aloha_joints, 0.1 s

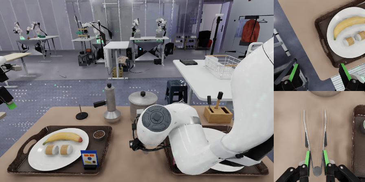R joints 24 -5 23 -145 -59 157 91, 381 -36 56, 59 8 -80, 15 -99 1, 32. L joints -1 -30 20 -135 1 114 42, 418 542 239, 18 -9 -98, -42 -91 0, 89. Camera -102 -24 555, 90 3 -43, 3 -100 -2
[-0.022, -0.522, 0.357, -2.355, 0.024, 1.994, 0.730, 1.00, 0.416, -0.085, 0.404, -2.538, -1.022, 2.734, 1.591, 0.36]

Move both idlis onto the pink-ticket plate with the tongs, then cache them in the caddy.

[-0.022, -0.522, 0.357, -2.355, 0.024, 1.994, 0.730, 0.99, 0.452, -0.119, 0.386, -2.460, -0.700, 2.562, 1.418, 0.36]
